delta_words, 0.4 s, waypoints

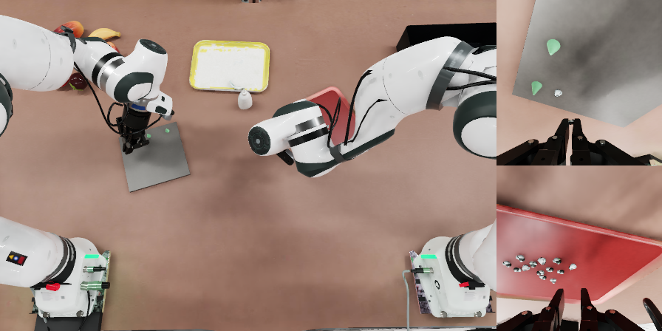R 191 993 516, 49 71 50, -72 1 70, 22. L -386 986 425, -40 82 -41, 72 0 -70, 8. Camera 1045, -1 94 35, 100 1 0

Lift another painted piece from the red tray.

R right 1 down 25 tipnear 1 tipright 1 close 1 L down 23 near 1 tipaway 0 close 8
